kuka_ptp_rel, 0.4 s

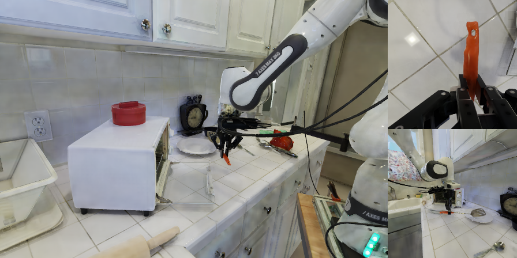R joints -50 -2 33 -142 -1 143 47, 456 -143 68, 2 -3 -100, 89 46 0, 15. Camera 332 655 418, 29 -91 -29, -95 -32 4

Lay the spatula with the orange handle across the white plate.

PTP_REL {A1 0.60, A2 15.04, A3 -2.57, A4 17.50, A5 -7.12, A6 -7.20, A7 -10.03}
GRIP(0.0)
